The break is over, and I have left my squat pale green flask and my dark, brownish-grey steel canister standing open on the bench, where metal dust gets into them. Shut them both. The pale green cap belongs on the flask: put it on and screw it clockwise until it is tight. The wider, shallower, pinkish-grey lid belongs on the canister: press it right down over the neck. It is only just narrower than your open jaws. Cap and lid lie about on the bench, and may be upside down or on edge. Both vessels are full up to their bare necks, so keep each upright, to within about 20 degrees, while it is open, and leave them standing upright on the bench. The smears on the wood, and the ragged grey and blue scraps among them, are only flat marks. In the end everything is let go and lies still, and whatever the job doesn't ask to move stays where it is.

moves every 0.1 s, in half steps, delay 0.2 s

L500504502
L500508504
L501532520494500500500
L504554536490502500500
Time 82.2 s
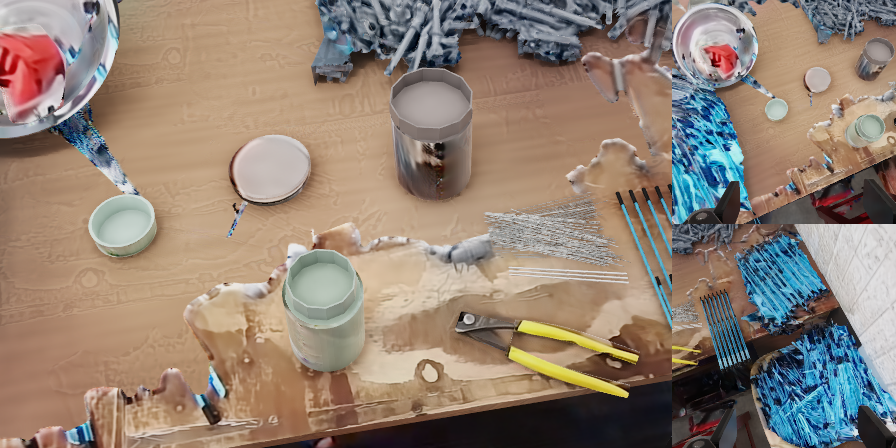C555 R610582290510588545598500478088 L431584331512588546597499477088

L505594562484502501500
L508626582478502501500
L511656600472504501500
L511676612470504501500
L514686620468504503500
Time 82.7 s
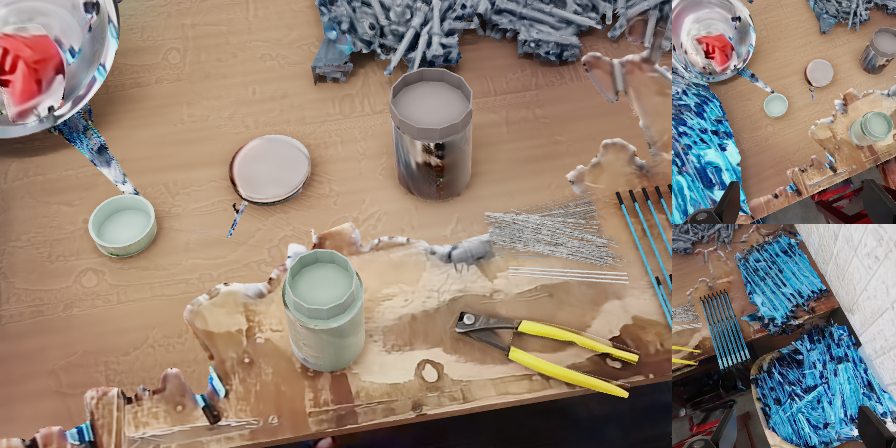C555 R610582290510588545598500478088 L432596339512591539597497477088

L514692623468504505500
L514696623468506507500
L514698625468506509500
L514696625468506511500
L514696625469506513500
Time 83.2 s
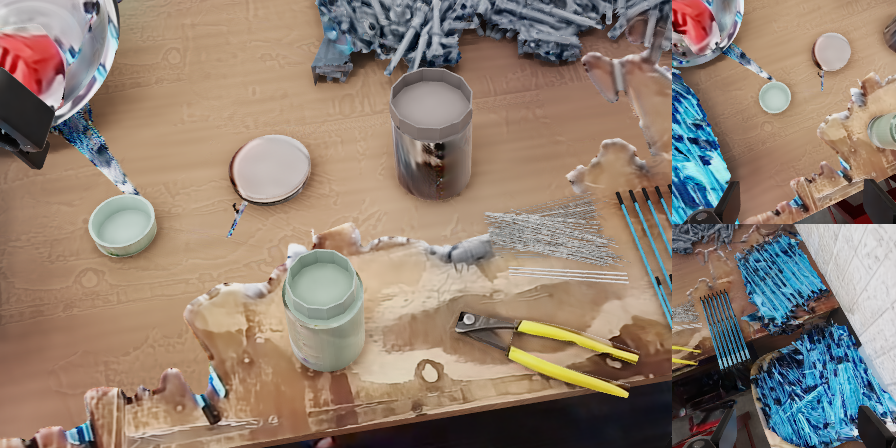C555 R610582290510588545598500478088 L433624357511597523597495475088

L512692624471508513500
L512690622471508515500
L511668608475508513500
L508646594479506513500
L507606568484504511500
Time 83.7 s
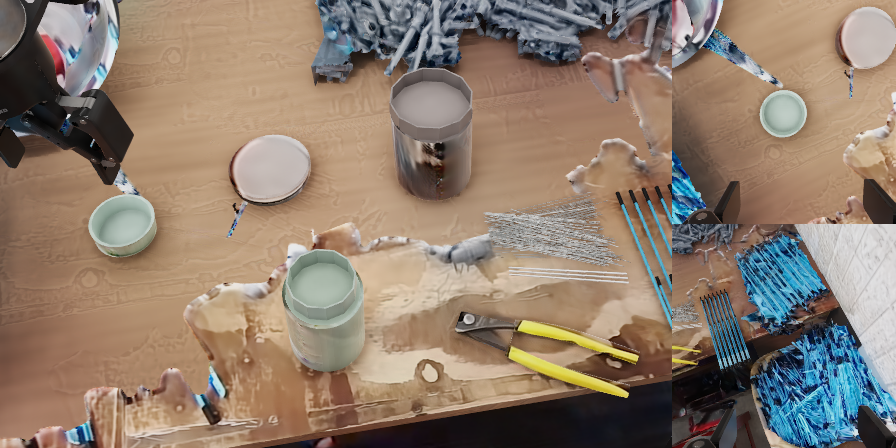C555 R610582290510588545598500478088 L435653376504600506596498472088

L506572546490502506500
L503542528494502504500
L503522516
L500510510
L500504506
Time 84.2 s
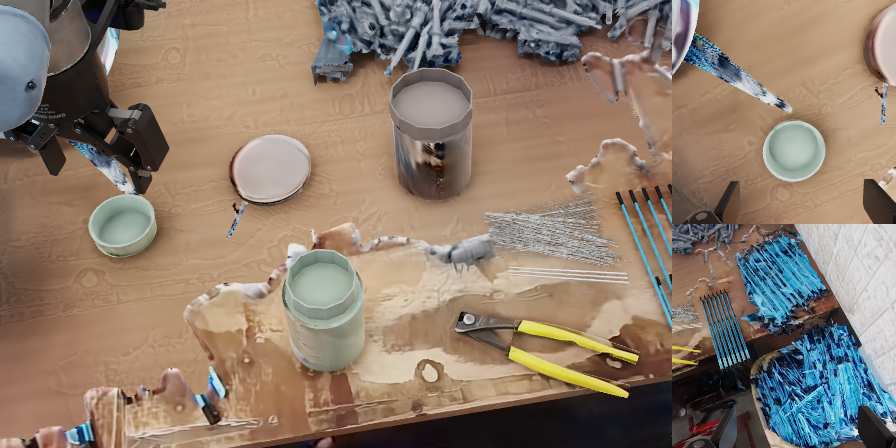C555 R610582290510588545598500478088 L436666384500600500596500470088

L500502504
hold
hold
hold
hold
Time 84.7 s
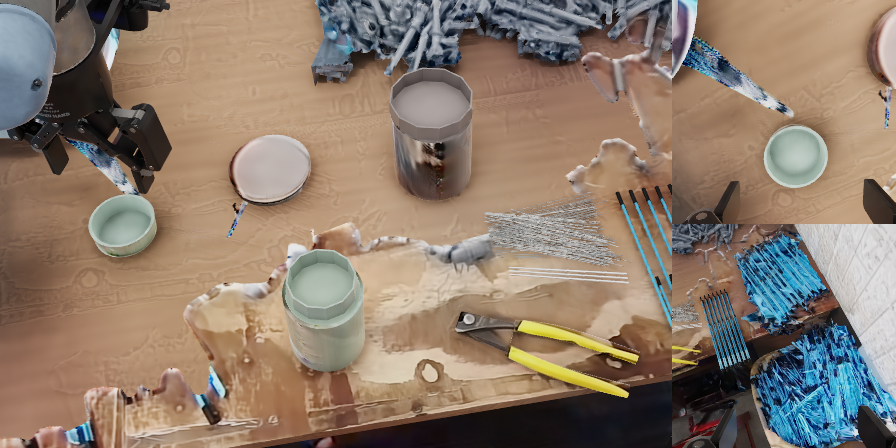C555 R610582290510588545598500478088 L436666385500600500595500470088

hold
L500504498
L500508498
L500530498
L500554498
L500574498
L498586500
L498584500
L498578498
L498566498
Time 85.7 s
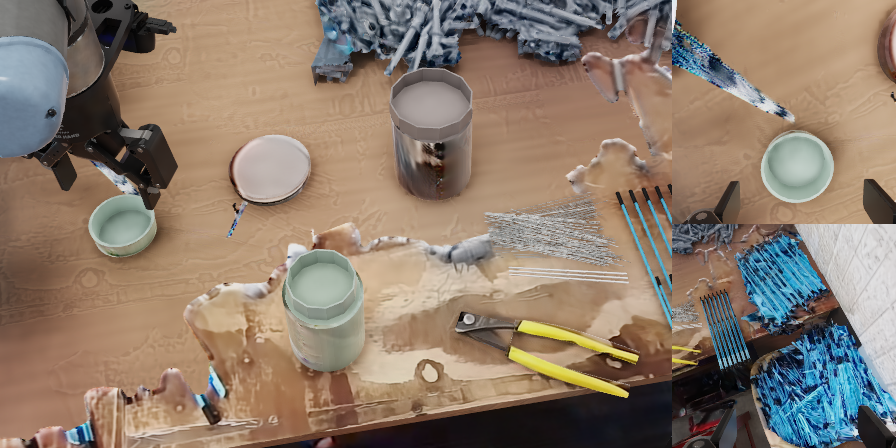C555 R610582290510588545598500478088 L436676385500600500595500470088

L500556498
L500540498
L500528498
L500518498500500500460
L498512498500500500460
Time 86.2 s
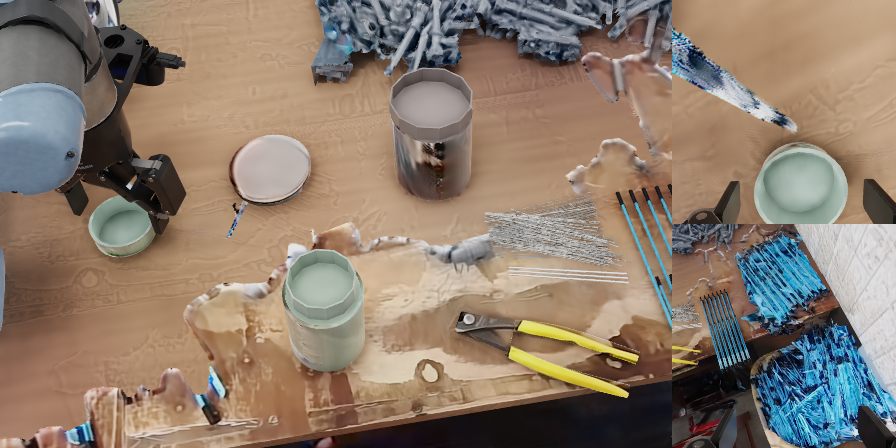C555 R610582290510588545598500478088 L436684385500600500595500470088

L498508498500500500460
L498504498
L498502498500500500460
L500502498500500500460
L500502498500500500460
